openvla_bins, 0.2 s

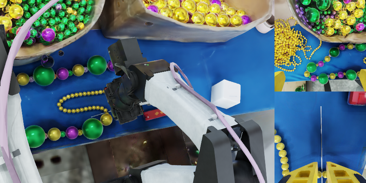R -49 39 928, -26 27 93, 37 91 -16, 11. L -273 -61 544, -46 -15 88, 89 -15 43, 94. Camera 865, 39 -31 -87

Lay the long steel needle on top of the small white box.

128 128 128 128 128 127 27 128 128 128 128 128 128 255
